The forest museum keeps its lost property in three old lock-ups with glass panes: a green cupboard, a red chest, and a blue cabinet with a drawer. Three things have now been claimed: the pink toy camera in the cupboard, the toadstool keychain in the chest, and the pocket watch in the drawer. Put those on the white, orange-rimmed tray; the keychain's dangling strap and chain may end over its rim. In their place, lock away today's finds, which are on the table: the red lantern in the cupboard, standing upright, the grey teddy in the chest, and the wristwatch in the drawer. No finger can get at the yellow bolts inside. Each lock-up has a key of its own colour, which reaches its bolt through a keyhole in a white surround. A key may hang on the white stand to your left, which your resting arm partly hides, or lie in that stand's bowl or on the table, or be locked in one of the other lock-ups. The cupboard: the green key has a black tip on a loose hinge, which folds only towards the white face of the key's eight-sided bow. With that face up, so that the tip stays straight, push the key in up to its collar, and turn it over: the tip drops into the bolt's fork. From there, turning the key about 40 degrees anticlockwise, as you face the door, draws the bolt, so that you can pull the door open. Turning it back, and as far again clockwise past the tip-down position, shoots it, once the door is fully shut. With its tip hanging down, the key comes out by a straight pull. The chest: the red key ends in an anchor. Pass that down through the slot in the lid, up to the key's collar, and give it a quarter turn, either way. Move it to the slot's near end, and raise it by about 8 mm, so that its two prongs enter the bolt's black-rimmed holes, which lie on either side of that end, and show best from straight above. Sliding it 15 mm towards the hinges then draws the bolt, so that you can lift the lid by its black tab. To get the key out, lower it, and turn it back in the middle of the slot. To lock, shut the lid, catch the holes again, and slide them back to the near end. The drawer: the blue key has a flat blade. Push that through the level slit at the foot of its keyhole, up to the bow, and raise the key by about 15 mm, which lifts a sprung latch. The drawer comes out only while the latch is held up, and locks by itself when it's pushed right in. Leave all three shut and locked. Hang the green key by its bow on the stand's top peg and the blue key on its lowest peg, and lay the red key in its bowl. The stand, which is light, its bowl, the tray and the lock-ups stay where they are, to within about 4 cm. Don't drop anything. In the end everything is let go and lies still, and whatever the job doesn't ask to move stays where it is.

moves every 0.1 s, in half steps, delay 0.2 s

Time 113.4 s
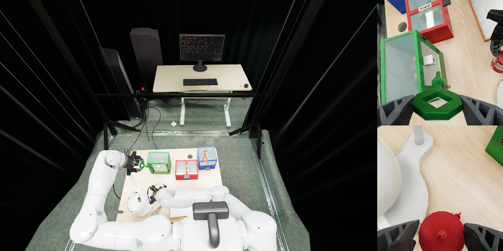C550 R436797335456582536563500577041e542735312 L420745364543587523486532406042e397691269

R502502501500500500464
R502502501500500500464
hold
hold
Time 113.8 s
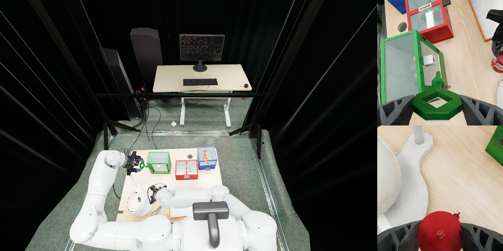C550 R436797335456583535563500577037e542735312 L420745364543587523486532406042e397691269

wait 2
R502480501
R502460501
R519456507501506502490
R542466512501512502490
R563486514499516504490
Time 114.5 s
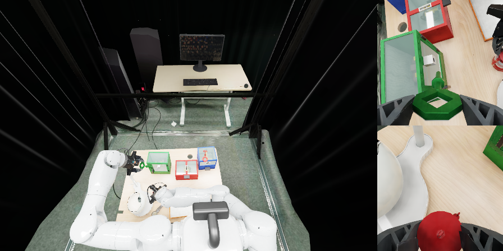C550 R438791335457582536564500577037e545736313 L420745364543587523486532406042e397691269

R568494511498516506490
R573498513497516503490
R542498506498510501490
R540498507499510502490 L516524494497500510490
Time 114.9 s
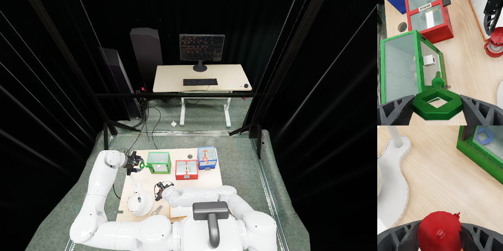C550 R450789338459582540572502570037e554739313 L420745364543587523486532406042e397691269

R554496509499514504490 L532548489494500519490
R568500516499516504490e556524479 L547560480491504522490
R545498509499510502490e537518480 L534540485494504515490
R546500507498512501490 L535538487496504513490
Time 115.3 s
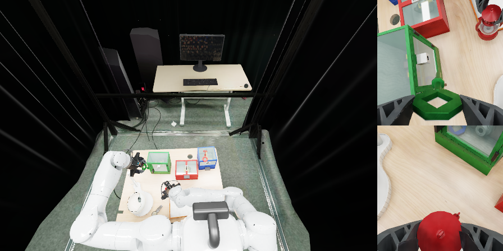C550 R460788340461581543577504563037e563741312 L424751363534592521485528405042e397692270

R557498512499514502490 L535550487494500521490
R568500518499516502490 L549560481491502522490
R545498511499512502490 L535540485494504513490
R546498515500512500490e528510481 L531536486497504512490
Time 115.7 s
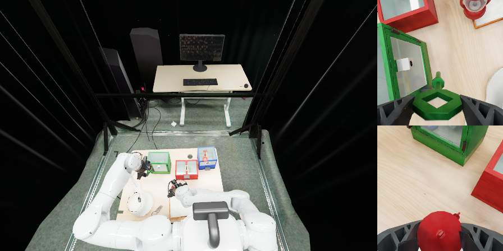C550 R473788343465581547584505555037e573744308 L431762360518597517481520404042e398694272

R558500521500516500490e534510476 L527542487498500520490
R572502525499520498490 L540550483498502520490
R569500526499518498490 L534544483503502518490
R566498530501518498490 L528538483506500516490
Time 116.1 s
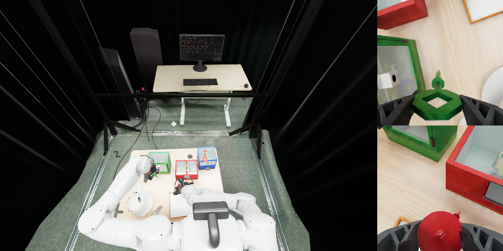C550 R483788346469581549588505547037e580745306 L436769358508598516479517404042e399698275

R568500532501520496490 L523534484506500516490
R539500517499512498490e515506484 L518522489504502509490
R541500518499512498490e516506482 L512516489508500509490
R553502524499516498490 L502514492515498513490
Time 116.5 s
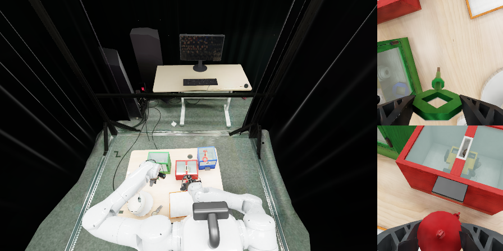C550 R497788352478582553594502535037e587745303 L441777355495598519477518404042e400701277

R568502532499520496490 L506518485515500513490
R542500520501512498490 L505512489508500507490
R525510514500506500490 L500510485517498507490
R523522513500508500490 L491508489531496515490
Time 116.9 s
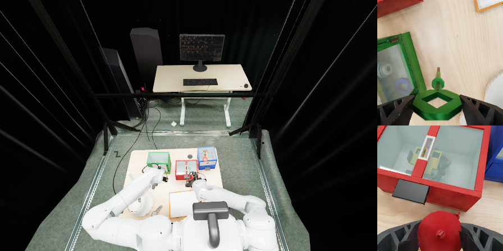C550 R506789357485583554597501526037e590745301 L441779355488595528477525406042e399701276

R520532510501506498490 L495514476530498517490
R508536502 L498514477529500515490
R502528499e496510484 L498512477529504515490
R502518499e494510486 L500512477529506515490
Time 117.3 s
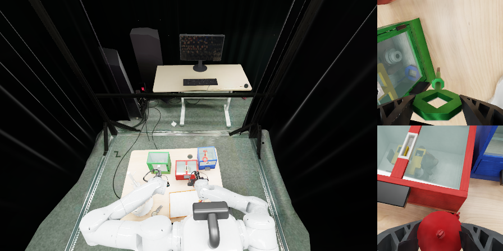C550 R510794359486583555597501523037e593745300 L438780354476583551476546414042e398700271

R499508498 L500512477529508515490
L500510477527510514490
L500508477525512515490
L500504479531514515490e513542427
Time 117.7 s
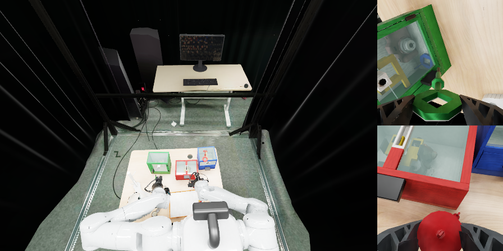C550 R510796359487583554597500523037e592746298 L438780352471567568467560427042e399702267

L495506476530518517490e513530427
L493506473528520519490e511518434
L495508474524518517490
L499504481524518517490
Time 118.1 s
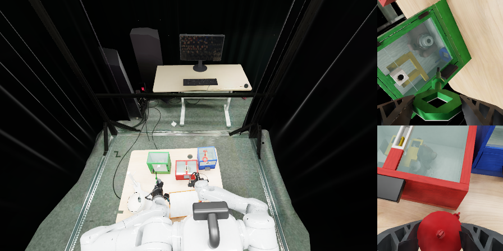C550 R510796359487583555597500522037e592746298 L439779350474546585451570447042e400708255

L499502483524520517490
L498500485526520518490
L496500486524518517490
Re495506490 L496502486521516514490
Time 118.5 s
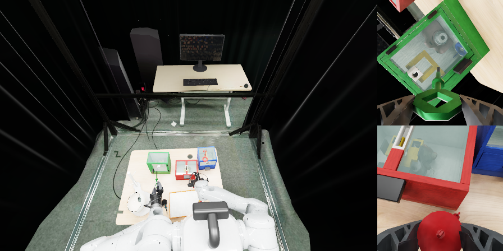C550 R510796359487583555597500522037e592746298 L440778347484525595436571470042e403711247

Re495508490 L496498493518512511490e521520462
R499502498 L498498493518512511490e526524460
L496496491521514514490
L496500493516512511490
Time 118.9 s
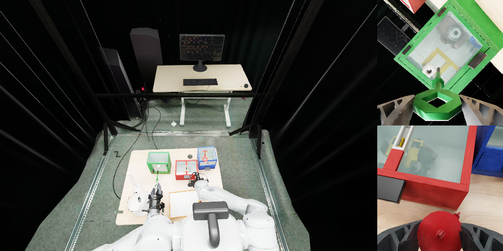C550 R510796359487583555597501522037e592747297 L440777345495507600426567492042e407715239

L497502497507504506490e516512480
Le511508482
hold
hold
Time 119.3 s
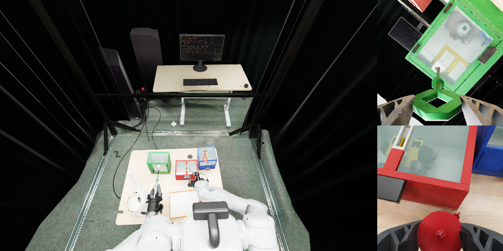C550 R510796359487583555597500522037e592747297 L440777344500500600423563500042e410718236

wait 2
R500500500500500500522
R500500500500500500522
R500500500500500500518
hold
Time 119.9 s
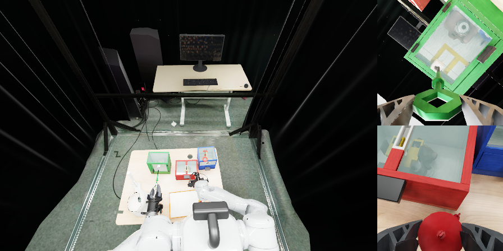C550 R510796359487583555597500522047e592747297 L440777344499500600423563500042e410718235

hold
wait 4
R505476483 L500496508501502498490
R508450467 L500494515
R505460476 L501492513e516510480
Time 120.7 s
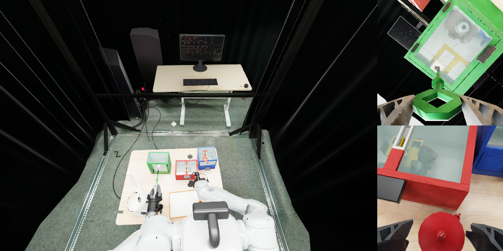C550 R510796358487583555597500522058e592747297 L440777344499500600423564500042e411718235

R508470502510502503500 L501494513e522516473
R517468520518506503500e511504482 L494496515499498498490
R517472540524508505500e512504481 L497494518
R521482556527510506500 L501494517e523520484
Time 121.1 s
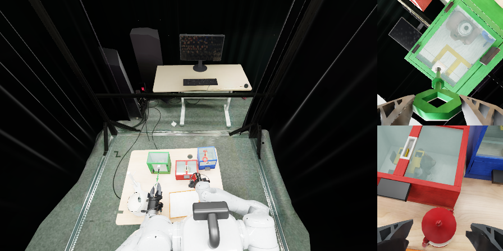C550 R512787357487580559598500521058e594747295 L440777346500500600423564500042e413720232

R518494539518508503500 L502494513e530522475
R517494534518506501500 L495496511
R518484551528508504500 L498496514
R526488553530512503500e503506482 L499498510
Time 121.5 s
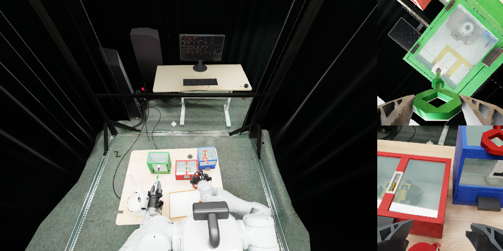C550 R515783366488568572599501515058e596747293 L440776349501501600424564500042e416723229

R528490548531512501500e498510479 Le518514487
R524496534529514502500 Le522514481
R525494528529514500500 L496498499
R511502512517506499500
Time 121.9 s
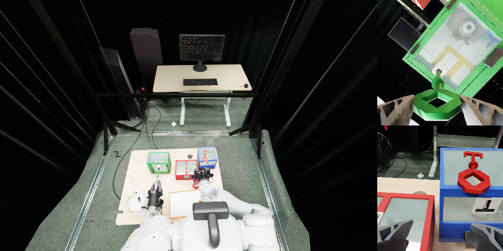C550 R520779377494548587600501507058e597747291 L440776351501501600424564500042e418725229

R512502510515506498500
R514494517521508500500
R515500515517508499500e486510483 Le515510490
R508502507508504500500e489510482 Le518510489
